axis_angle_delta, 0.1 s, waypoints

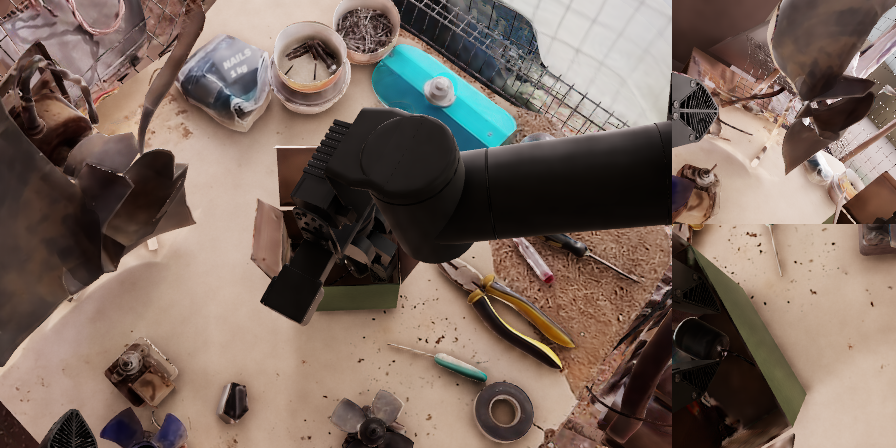R 415 -13 47, -3 -13 -99, 63 77 -12, 44. L 259 298 167, 96 5 -26, -15 -71 -69, 0. Camera 168 54 831, 36 -6 -93, -16 -99 0

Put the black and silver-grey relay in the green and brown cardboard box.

right position: 0.4 1.0 5.2; rotation: 0.61 -0.74 -0.29 0.9; gripper: 4.4
left position: 0.0 0.0 -0.1
